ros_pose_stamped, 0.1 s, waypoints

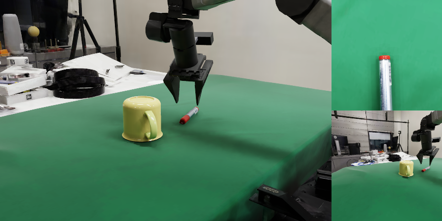R 505 -5 65, 13 -44 -89, -95 -30 1, 56. Camera 30 624 260, 63 -72 -27, -75 -66 0
pose: {position: {x: 0.5049, y: -0.0047, z: 0.0650}, orientation: {x: 0.783, y: -0.575, z: 0.190, w: 0.144}}
gripper: {position: 0.0560}

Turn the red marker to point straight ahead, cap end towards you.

pose: {position: {x: 0.5129, y: -0.0210, z: 0.0412}, orientation: {x: 0.795, y: -0.558, z: 0.190, w: 0.142}}
gripper: {position: 0.0558}
